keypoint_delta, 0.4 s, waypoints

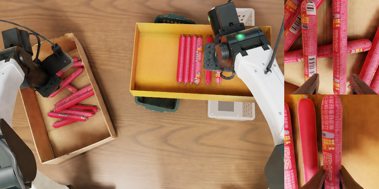R 149 753 259, 2 98 22, 100 0 -9, 16. L -344 803 219, 4 100 7, 73 2 -69, 36. Camera 875, -9 97 22, 100 9 0

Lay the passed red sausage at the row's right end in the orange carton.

R496508503509500496497500497 L497525504509497489514504482
